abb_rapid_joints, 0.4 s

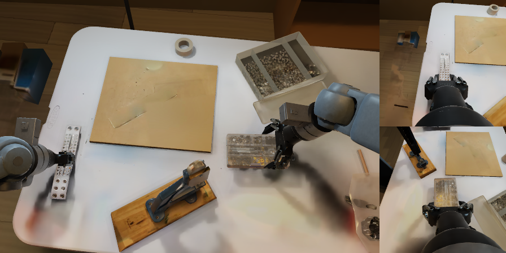R joints -133 -45 67 88 51 -7 -41, 471 -210 37, 0 35 -94, 100 3 1, 98. L joints 131 15 -69 -113 -122 25 -37, 425 353 26, 35 0 -94, 1 -100 1, 44. Camera 121 -19 925, 43 2 -90, 5 -100 0
T_ROB_R: MoveAbsJ [-132.5,-44.7,67.0,88.3,51.5,-6.9,-41.1], vmax, fine, tool0;
T_ROB_R: g_MoveTo 97.6;
T_ROB_L: MoveAbsJ [130.9,15.1,-69.4,-113.3,-122.1,24.6,-36.7], vmax, fine, tool0;
T_ROB_L: g_MoveTo 44.3;

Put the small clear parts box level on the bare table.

T_ROB_R: MoveAbsJ [-133.0,-44.2,66.4,88.2,50.6,-5.9,-41.2], vmax, fine, tool0;
T_ROB_R: g_MoveTo 56.7;
T_ROB_L: MoveAbsJ [131.6,15.1,-68.8,-113.1,-121.4,24.0,-36.2], vmax, fine, tool0;
T_ROB_L: g_MoveTo 0.0;
